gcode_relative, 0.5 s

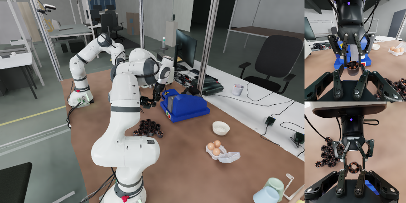R 437 -26 149, -28 10 -95, 32 95 0, 44. L 432 -23 132, 91 -30 -29, -31 -95 0, 66. Camera -126 -927 853, 43 71 -55, 86 -52 0

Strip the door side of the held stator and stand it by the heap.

T1 G91 G1 X0.0 Y-0.6 Z-0.3 A0.0 B0.0 C0.0 S3.4
T2 G91 G1 X-40.3 Y21.7 Z9.6 A-0.3 B-0.3 C0.7 S80.7
